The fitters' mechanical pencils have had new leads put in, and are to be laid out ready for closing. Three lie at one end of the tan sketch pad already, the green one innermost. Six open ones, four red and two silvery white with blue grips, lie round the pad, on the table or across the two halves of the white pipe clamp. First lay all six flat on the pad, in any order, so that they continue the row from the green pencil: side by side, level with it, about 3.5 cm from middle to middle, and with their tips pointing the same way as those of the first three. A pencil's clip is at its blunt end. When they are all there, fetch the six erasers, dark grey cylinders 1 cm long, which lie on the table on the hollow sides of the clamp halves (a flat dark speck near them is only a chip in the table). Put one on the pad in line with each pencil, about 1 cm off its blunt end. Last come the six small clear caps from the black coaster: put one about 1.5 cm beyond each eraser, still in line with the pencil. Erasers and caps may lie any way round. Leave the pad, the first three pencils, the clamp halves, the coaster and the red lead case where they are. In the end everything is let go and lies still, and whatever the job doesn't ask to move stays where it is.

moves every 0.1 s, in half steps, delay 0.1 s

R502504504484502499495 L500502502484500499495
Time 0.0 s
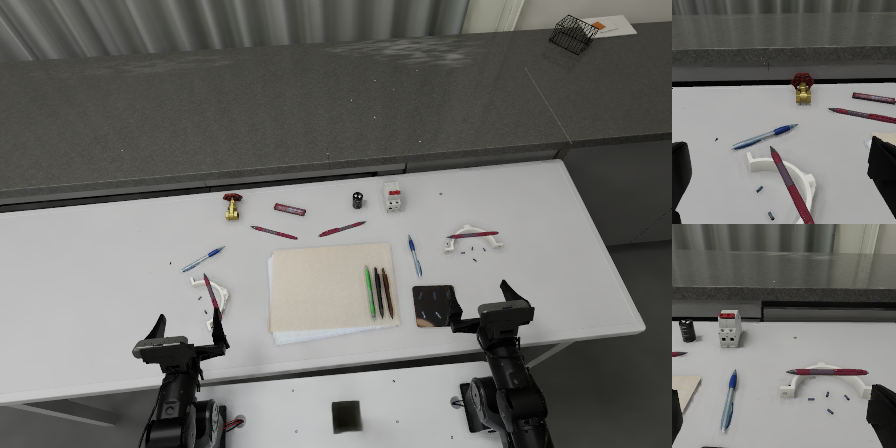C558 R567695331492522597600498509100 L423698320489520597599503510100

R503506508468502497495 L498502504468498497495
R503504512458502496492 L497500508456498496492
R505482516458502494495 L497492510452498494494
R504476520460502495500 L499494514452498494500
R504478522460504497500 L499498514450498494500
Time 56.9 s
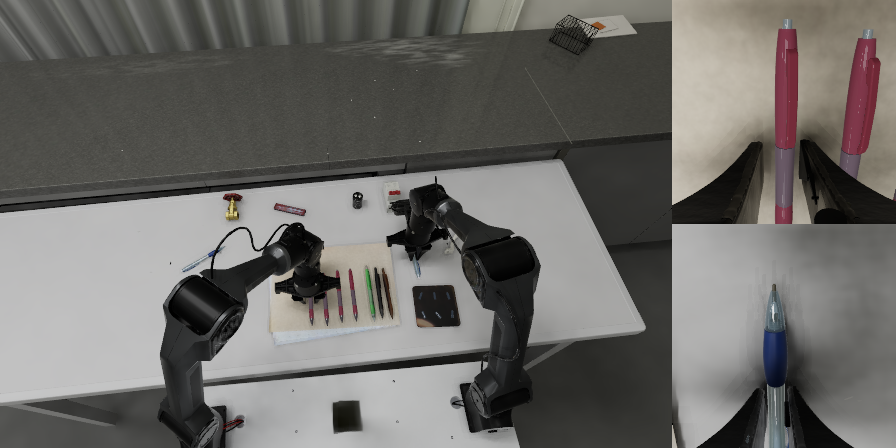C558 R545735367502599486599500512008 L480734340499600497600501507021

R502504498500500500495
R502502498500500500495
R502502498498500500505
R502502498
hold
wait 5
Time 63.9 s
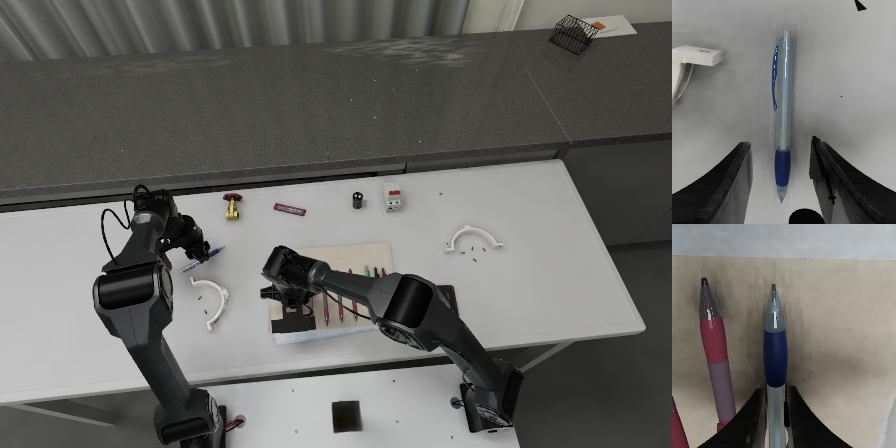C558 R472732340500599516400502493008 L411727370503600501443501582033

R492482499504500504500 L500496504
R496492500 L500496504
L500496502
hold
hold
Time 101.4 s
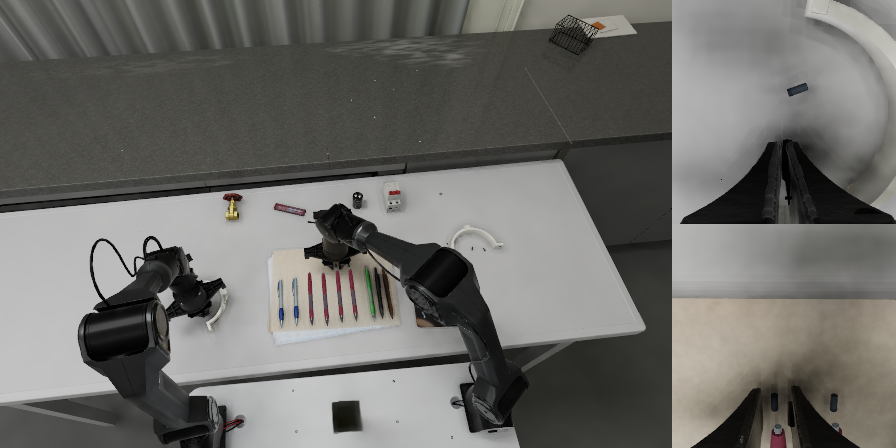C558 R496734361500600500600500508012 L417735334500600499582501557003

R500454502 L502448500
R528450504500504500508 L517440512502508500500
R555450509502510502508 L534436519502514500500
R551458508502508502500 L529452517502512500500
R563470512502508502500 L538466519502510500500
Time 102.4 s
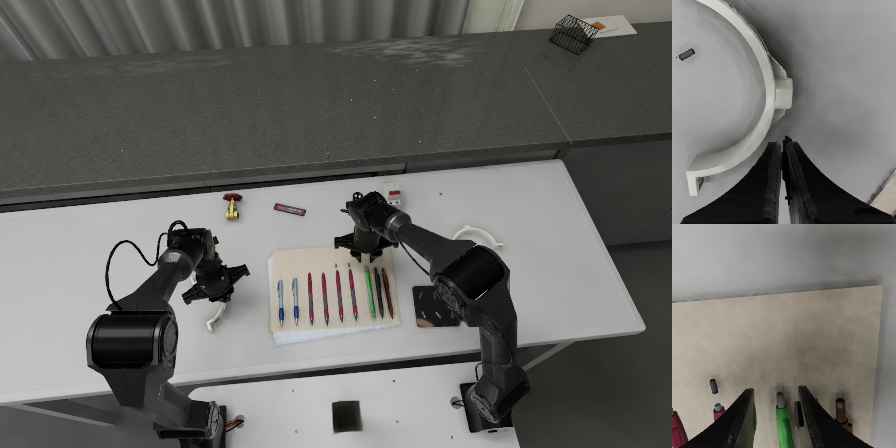C558 R518727363502600498600498497019 L435725340501600499589500545003

R587486516504506502500 L568486530500512502500
R587488516502506502500 L567484532500512502500
R585488515502508502500 L567482532502512502500
R585490513502508502500 L567482532502514502500
R585490513502508502500 L568482530502514502500
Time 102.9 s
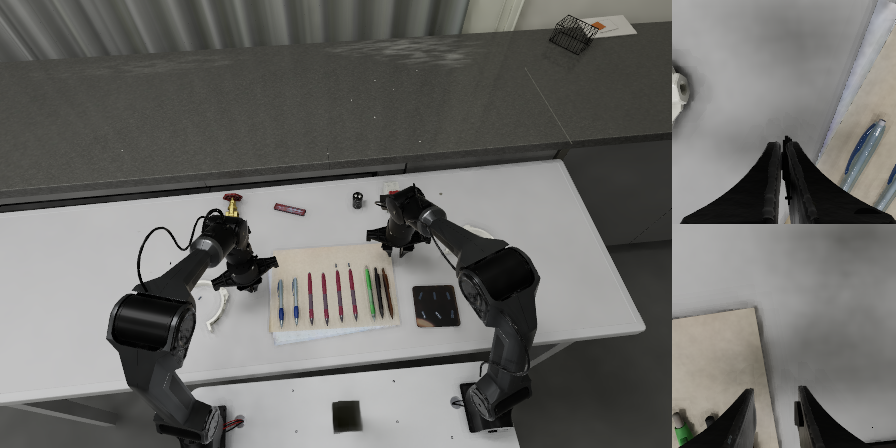C558 R536726365502600498600498491019 L450725346500600499593500537003

R585490513502506502500 L568482530502514502500
R585490513502506502500 L568480530502512500500
R587492514502508500500 L567478532502512500500
R585492513502508500500 L567476532504512500500
R585494511502508500500 L567474532504514500500
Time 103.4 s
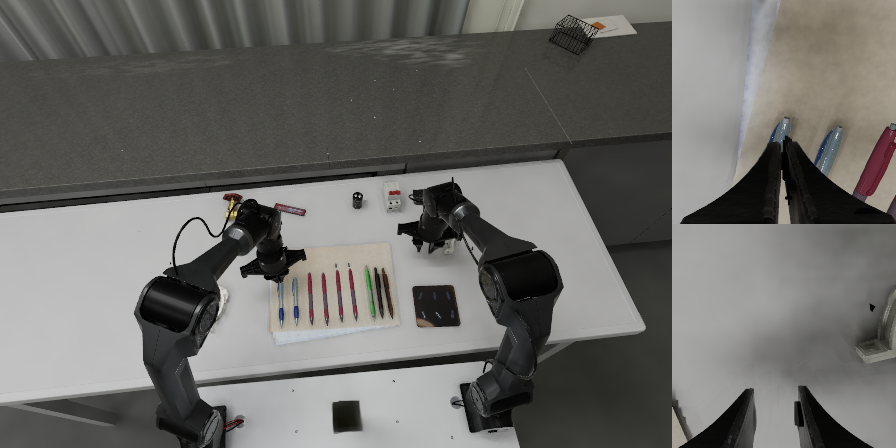C558 R552726368501600498599499485019 L463726351500600498596500528003

R587494512502506500500 L570474530504514500500
R587494512502506502500 L568472530504514500500
R583494513502506502500 L564470530506512501500
R573494512502506502500 L556470527506512501500
R559494511502506500500 L546468524506510499500
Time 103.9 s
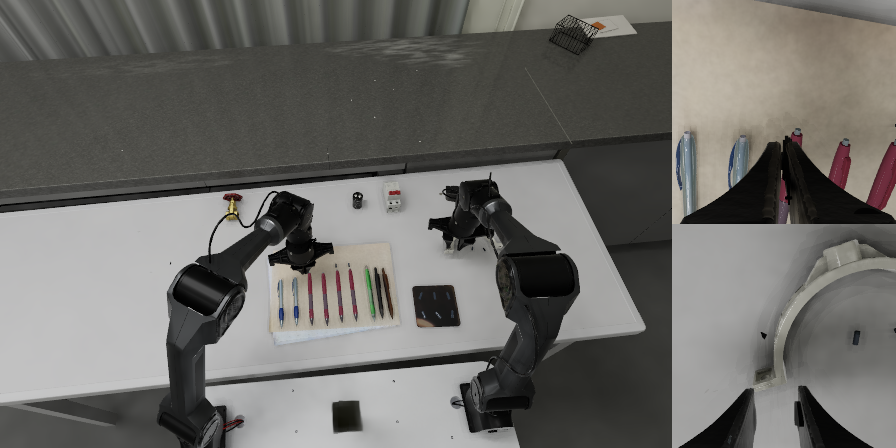C558 R569726369501600498598499479019 L478726357500600498598500519003

R547496512 L536468521506508499500
R535498511502502502500 L527466516508506499500
R529504509502502502500 L519470514506506499500
R523508508502504502500 L513474511506506499500
R519510510 L509476511506506501500
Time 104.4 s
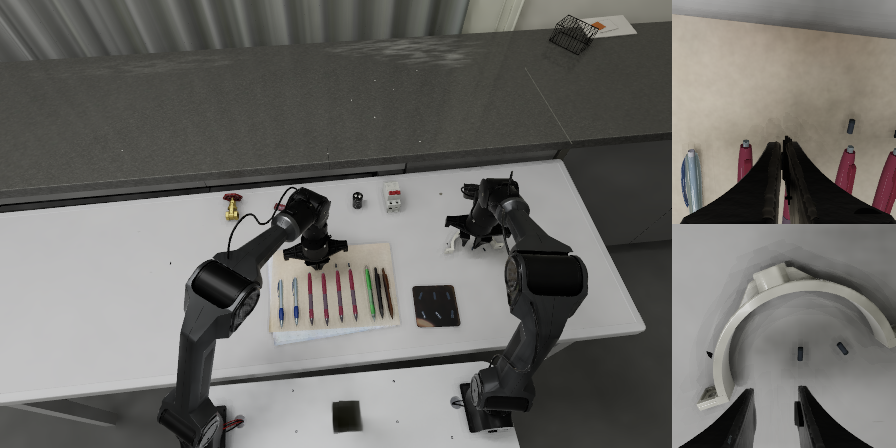C558 R578726370501600499597499476019 L485727359500600498599500514003

R515510507500504500500 L507476511506508501500
R515512507 L509474511506508499500
R515510507500504502500 L507472513506510499500
R515510507 L507470513506508499500
R511504507 L505468510506508499500
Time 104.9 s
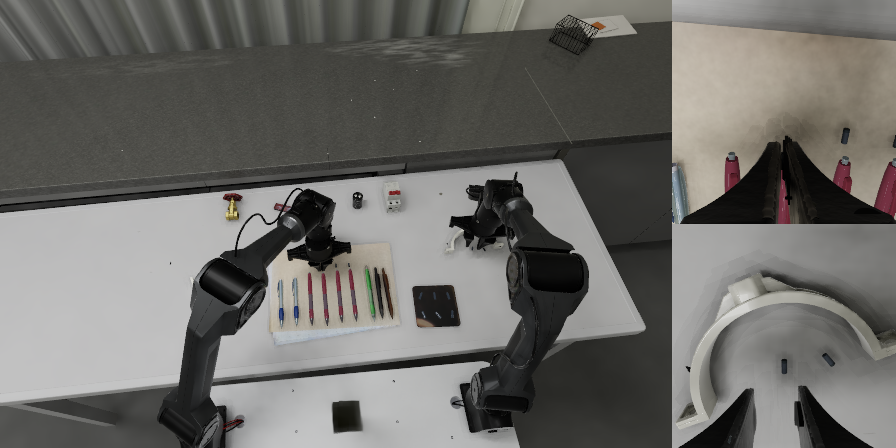C558 R581728371501600498596499473019 L487730360499600497599501512003

R505502506 L503464508506504499500
R501500506 L501462506506504499500
R501500506 L501460508506504499500
R502500504 L501460508508502499500
R501498506 L499460508508502499500
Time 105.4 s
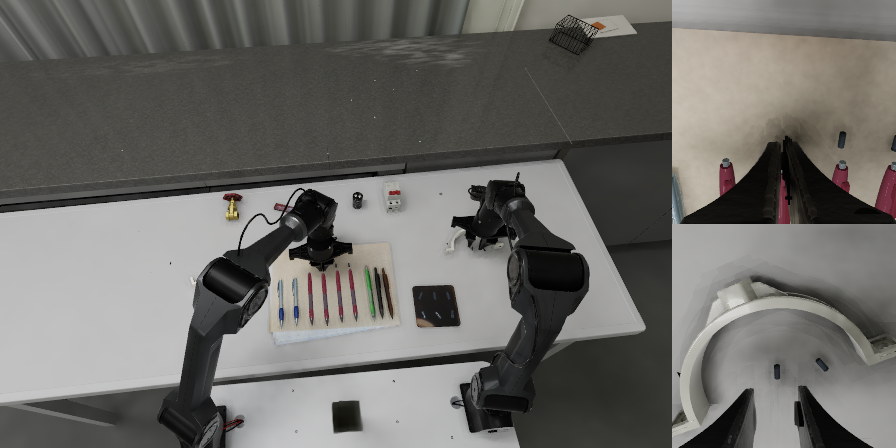C558 R582729371501600498596499473019 L487731360499600497600501510003

R501498506 L499464506506502499500
R500498504 L499470506506502497500
L500480504
L500492502
hold
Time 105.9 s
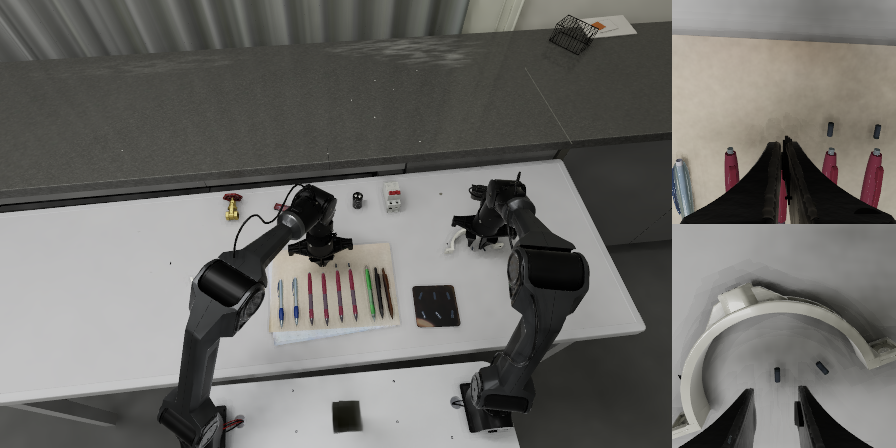C558 R582729371500600499596500473019 L487726361500600500600500509003

L498504500
L498504500
L498504500
hold
hold
hold
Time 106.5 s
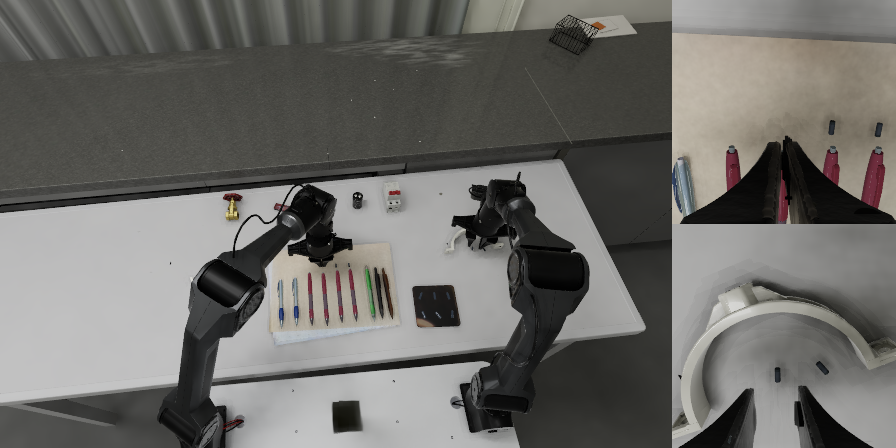C558 R582729371500600499596500473019 L487726360500600499600500509003

hold
hold
R502514502 L500518502
R504528504 L500536500498500502500
R502536502 L500542500
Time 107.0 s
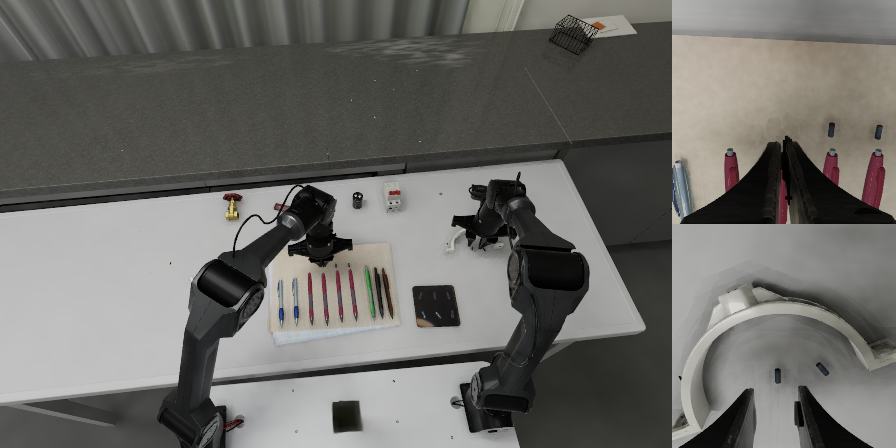C558 R582730372500600499596500473019 L487727361501600500600499509003

R500540498 L498546500
R500536496 L498540500
R500530496 L498530500
R500520496 L498520500
R501512494 L498514498
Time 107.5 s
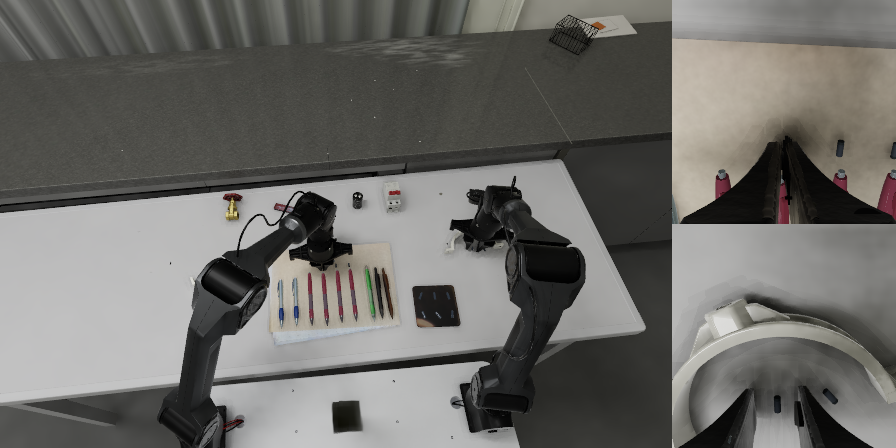C558 R583735372500600500596500473019 L487732361500600500600500509003

R501508494 L498514498
R499506494 L498512498
R499506494498502500495 L498512498498500502514
R501506494498502500495 L498510498498500502508
R501506494498502500491 L500506500
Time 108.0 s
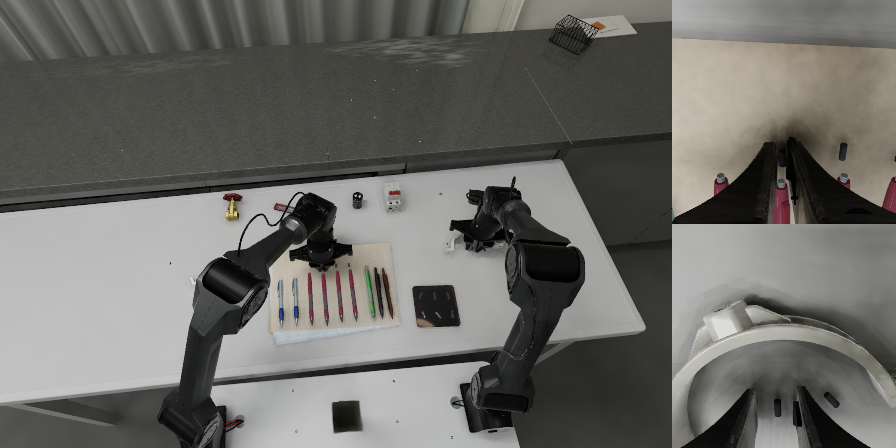C558 R582735373500600500596500473017 L487733361500600499600500509010

R501506494498500500493
R501506494498500500495
R501506494498500498495
R501506494498500498495
R503506494
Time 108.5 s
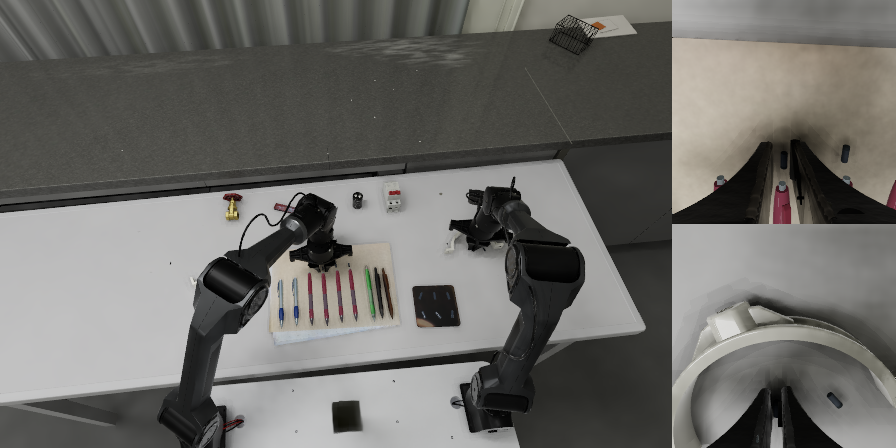C558 R582735373500600501596500472002 L487734361500600499600500509011

R503506494
R503506494
R503490494498498500505 L500488500
R503476494 L500476500
R503462492 L500464500
R503450494 L498456498
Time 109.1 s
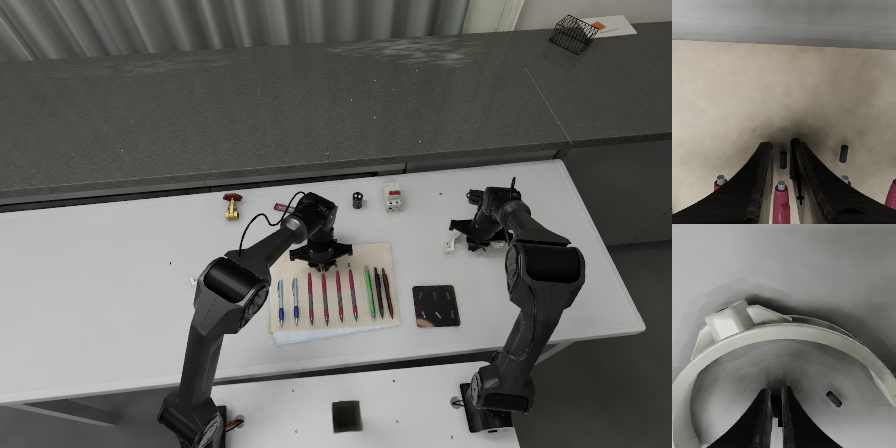C558 R582735372500600500596500471002 L487733361499600499600501509011

R478438500502494498500 L480454494500506500508
R456432502504490498500 L463452489502514500508
R430448498504490498500 L447462485502518500500
R416462497504490498500 L435476480500518500500
R416476495504492500500 L437486480500516500500
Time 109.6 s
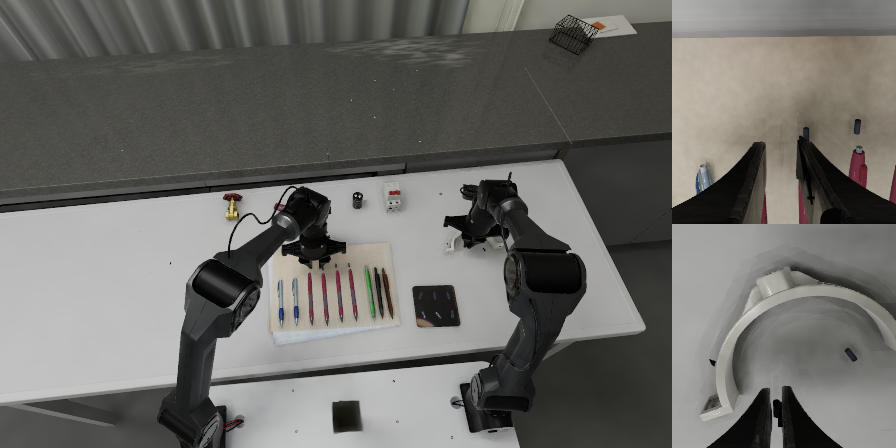C558 R575727371500600499597500475002 L482727359499600499600501502018

R416484493504492500500 L439490485502514500500
R414488491502492500500 L441490485502514498500
R414488493504492500500 L441492485502514498500
R414486495504492500500 L439492485502514498500
R412486494506492499500 L439494485502514498500
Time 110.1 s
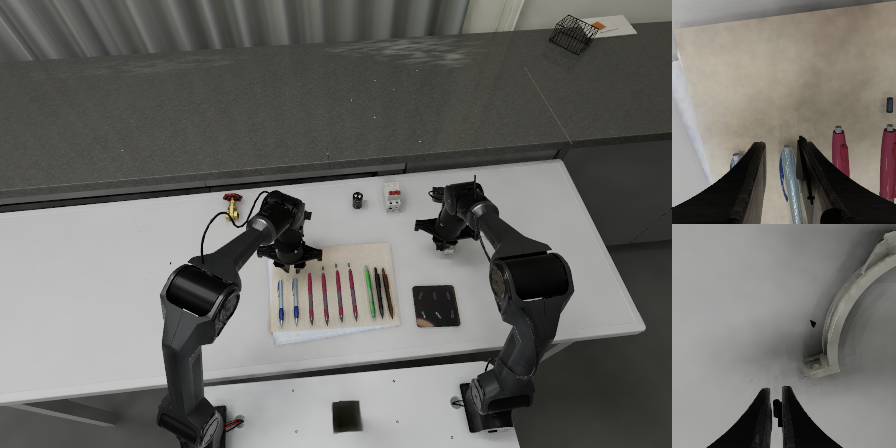C558 R558726368499600499598500480002 L469726356498600498600502491018

R416486497506492499500 L441494483500514498500
R414486497506492501500 L441496483500514498500
R412486500506492501500 L441498481500516498500
R414488501506492501500 L443498483500514498500
R412490500506492501500 L441500483500514498500
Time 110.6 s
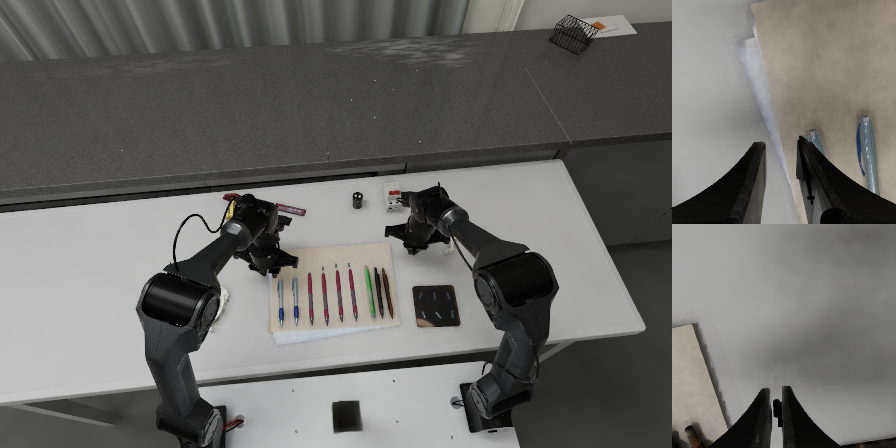C558 R540725366499600501599501486002 L455725353497600498598502481018

R412492498504492500500 L441500481500514498500
R414490499504492500500 L443500481500514498500
R412488496504492500500 L443502481500514498500
R412486494504492500500 L441502481500514498500
R414484495504492500500 L443504481498514498500
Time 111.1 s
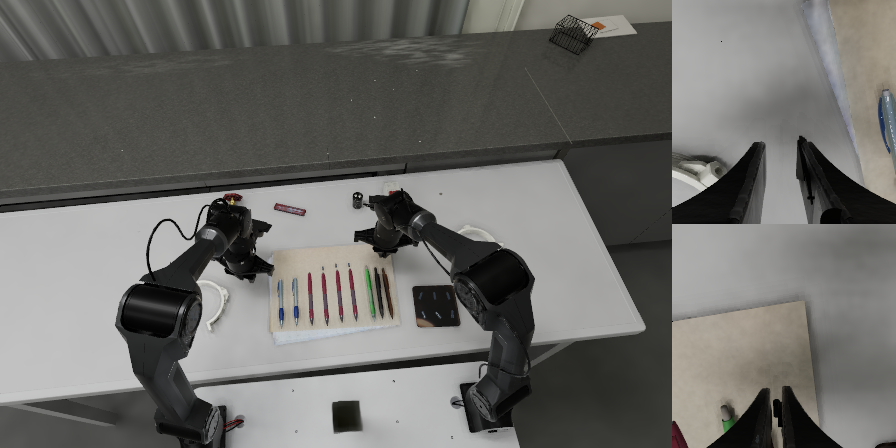C558 R521726364498600503600502491002 L441724350497600499595502470018

R414482495504492500500 L443504481498514498500
R412482494504492500500 L441504481500514498500
R414480495504492500500 L443504481500512498500
R414480495504492502500 L443504481500512498500
R412480494504492502500 L443504483498514498500
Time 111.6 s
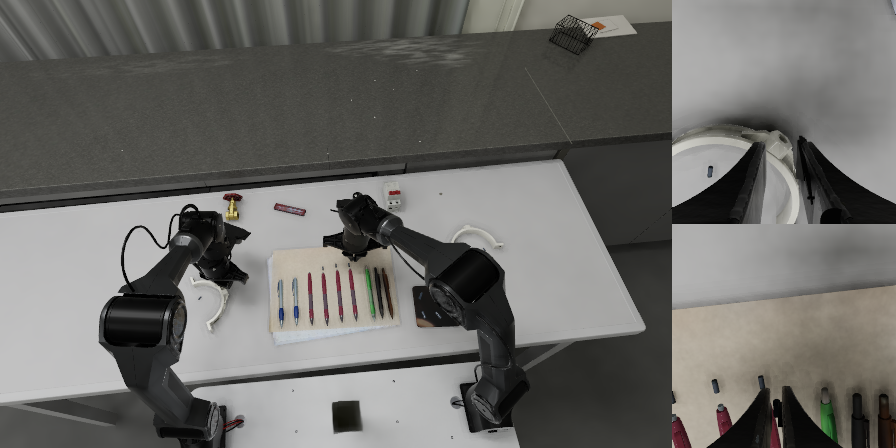C558 R503726362498600503600503497002 L428724347497600499592502460018

R414478495504492502500 L443506483498514498500
R418478493504492502500 L449508484498514498500
R426476494506492503500 L459510482498512498500
R436474494506494505500 L467512485500510498500
R448474497506496505500 L475512490500508498500
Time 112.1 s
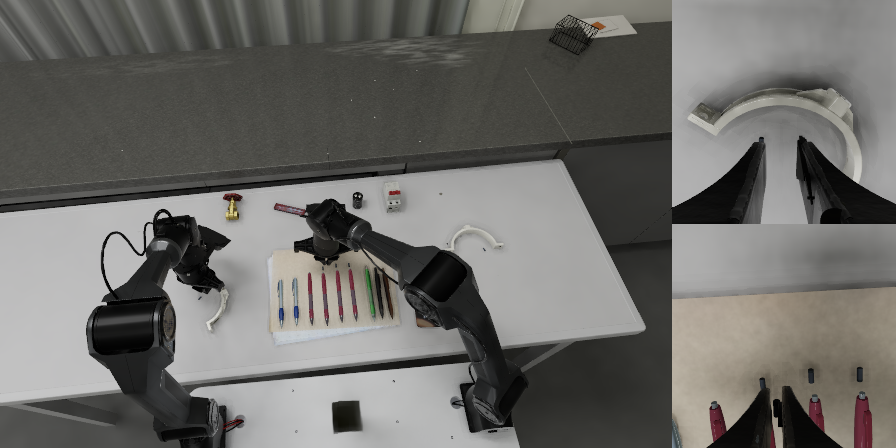C558 R489726361497600503600503501002 L418724344497600499588502452018

R460472501506496505500 L481510492
R468478501506496505500 L489514493498504496500
R474482500504496502500 L493518493498504496500
R476484500504496502500 L497520494498506496500
R478484500504496502500 L499522494498506498500
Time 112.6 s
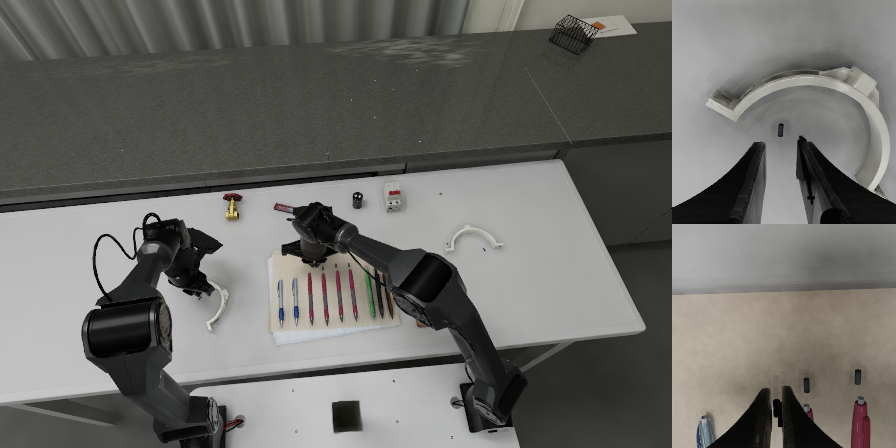C558 R482728360497600503600503504002 L413725343498600499585502448018

R480482500504496504500 L499524494
R480482502504496504500 L497524494498504498500
R480478502506496505500 L497524494
R484474503506496505500 L501520494
R486470501506496505500 L503518494
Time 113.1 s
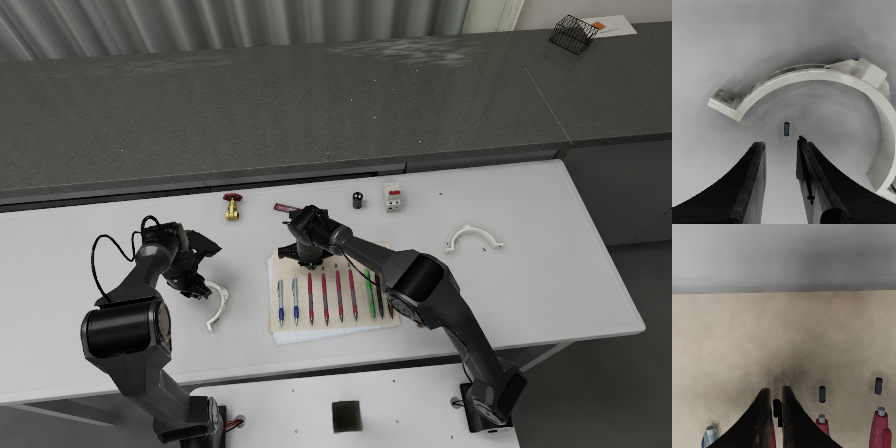C558 R481731360497600502600503505002 L412726343497600500583502445018

R488468503506496505500 L505516494
R488468505506496505500 L505516494
R490468503506496505500 L505516494
R492474501504498504500 L505514494
R496480502 L502508496
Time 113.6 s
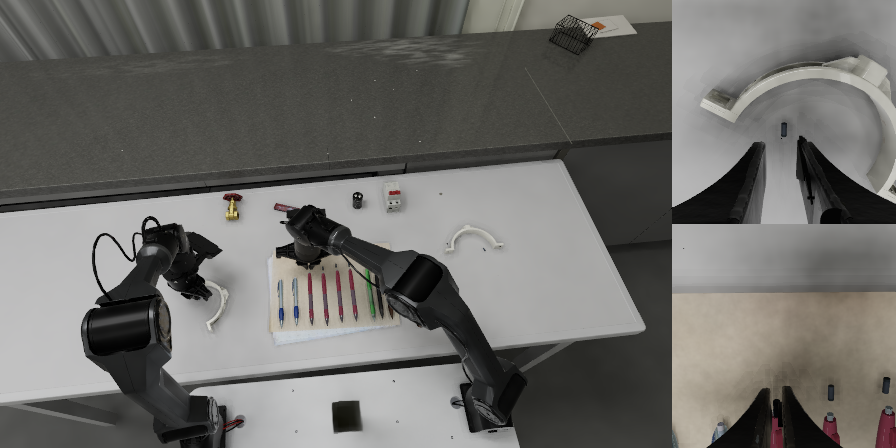C558 R479730360496600503600504506002 L413727342498600499583501444018

R498482502 L502504498
R500488502
R500494500
hold
hold
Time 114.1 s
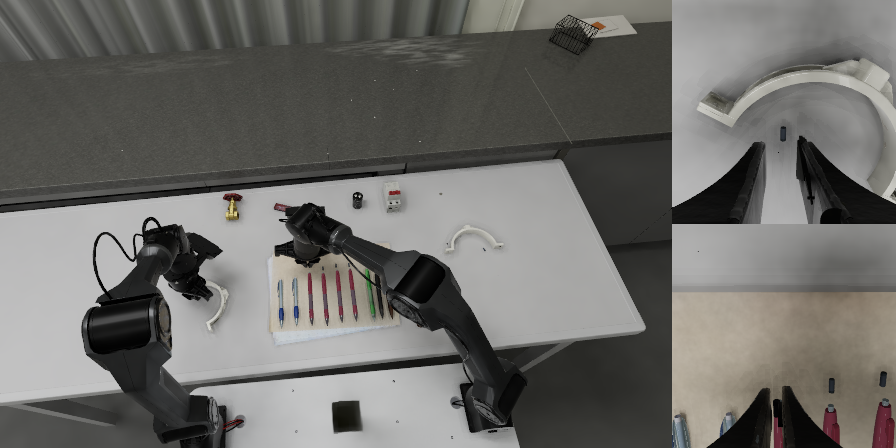C558 R479727360495600504600505506002 L413728343499600499583501445018

hold
R502518502498500496500 L500514500
R502534504495500494500 L502528500
R502540504495500494500 L502536500
R502544502497500494500 L500536502
R504536502 L500528504
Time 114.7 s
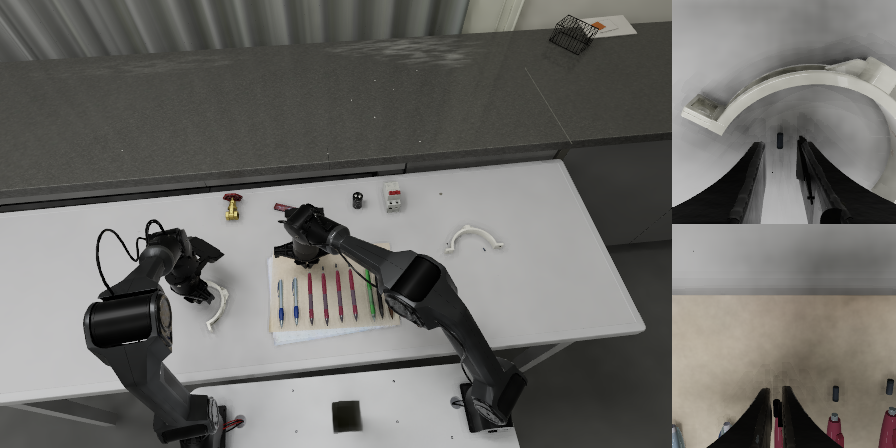C558 R479730360497600503600503507002 L413732342499600498584500445018

R502528502 L500522502
R502522502 L502512502
R504520502 L500506502
R504518502 L502504500
R504516502 L502504500
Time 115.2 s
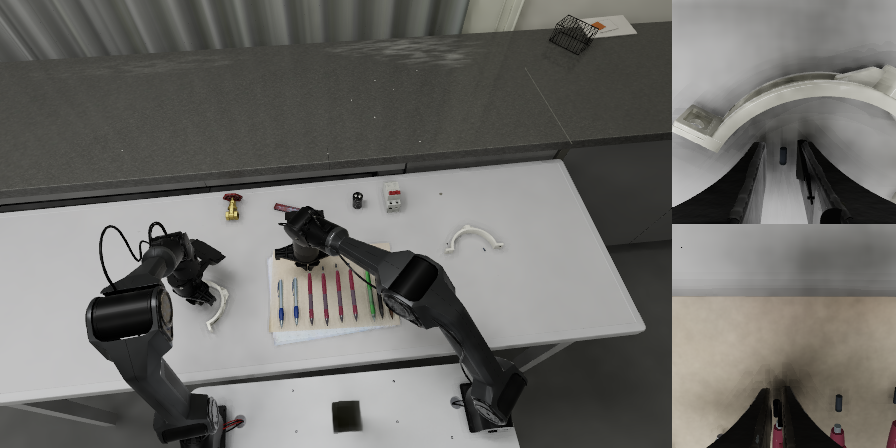C558 R479732360497600502600503507002 L413735342499600499584500446018

R504516502498500498514 L502504498500502500495
R504514502498500498509 L502504498500502500495
R502508502500500498505 L502504498500502500491
R502502502 L502504498498502500493
L502504498498502500494
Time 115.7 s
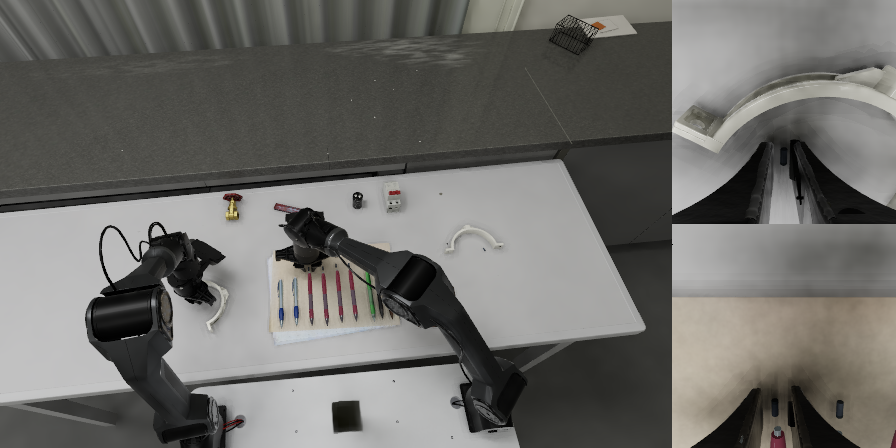C558 R479734360498600502600502507012 L413735342499600499584501446008

L502504498498502500495
L502504500
L502504498
L502504498
L502504498
R500490500500500502500 L502490498500500500505
R500476500502500502500 L502474498
R500466500504500504500 L502462498
R500456500503500506500 L502448500
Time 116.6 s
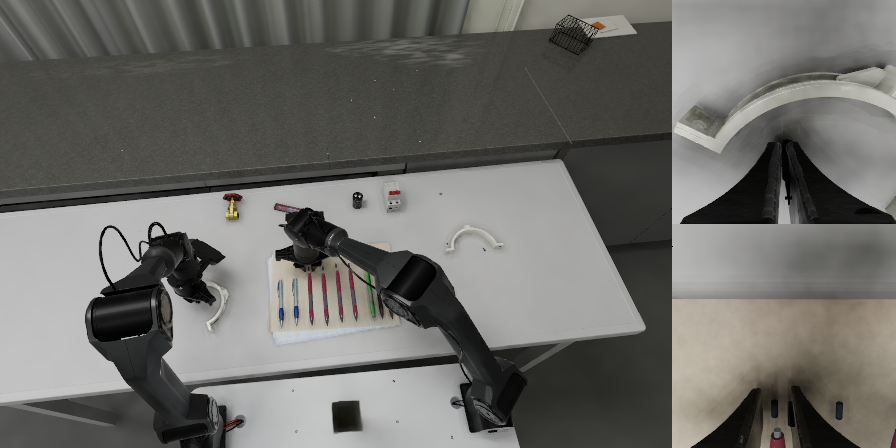C558 R479733360498600503600502507012 L413735342499600498584500445003

R528450502504496504507 L511442509502494500500
R558452505502494502507 L521442514504488500500
R552464505502494500505 L519456510504488500500
R558474507502494500500 L525466510504488500500
R566482506502492500500 L531472513502486502500
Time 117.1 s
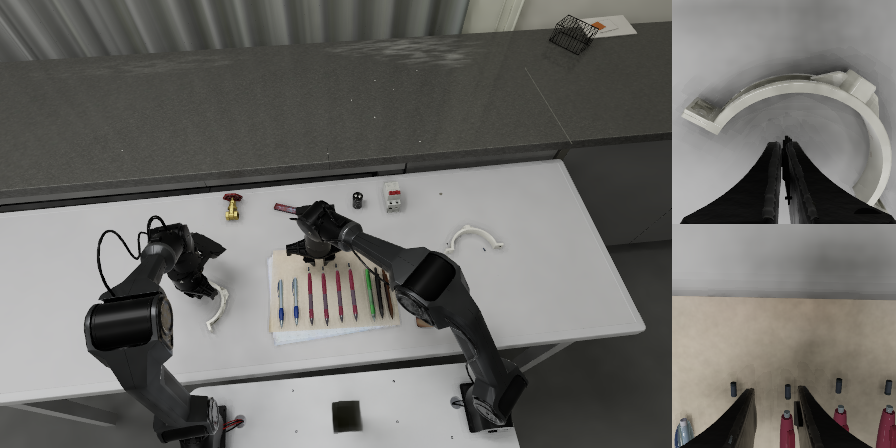C558 R488727361498600504600502509019 L416728343499600497586499449003

R580486507500490500500 L539474515504484502500
R586488509500492500500 L545476518504484502500
R586488509500492500500 L547480518504484500500
R584490507500492500500 L547482518502484500500
R582492507500490500500 L547484518502484502500
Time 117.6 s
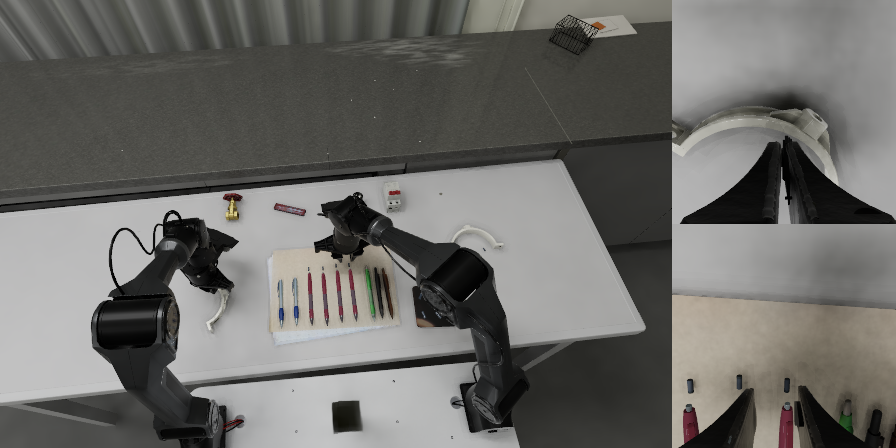C558 R504726363499600503599500514019 L424726345500600498590500457003

R584492505500490500500 L549486516500484502500
R584494505500490500500 L549486516502484502500
R584496505498492500500 L547486516502484502500
R582496505498492500500 L547484516502484502500
R582498505498492502500 L547484516502484502500
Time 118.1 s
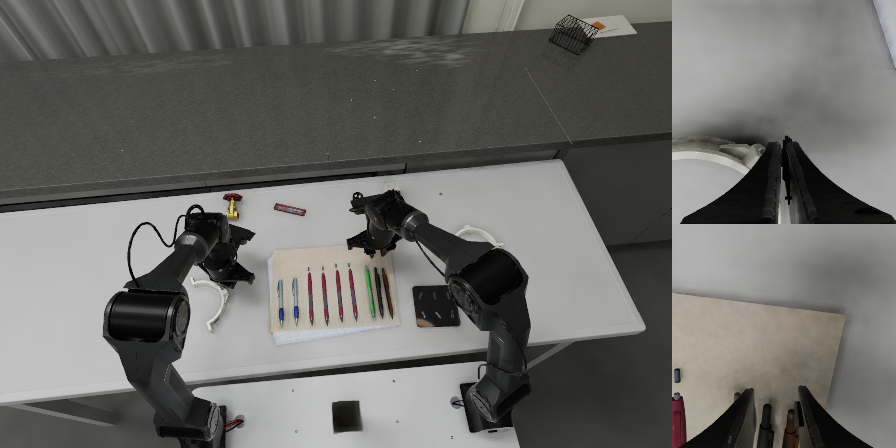C558 R522725365501600504598499520019 L435726348500600498594500466003

R582500503498492502500 L547484516502484502500
R582500503496492502500 L547484516502484500500
R580500503496492502500 L549482516502484500500
R580502503496492502500 L549482516502484500500
R580502503496492502500 L549482516502484502500
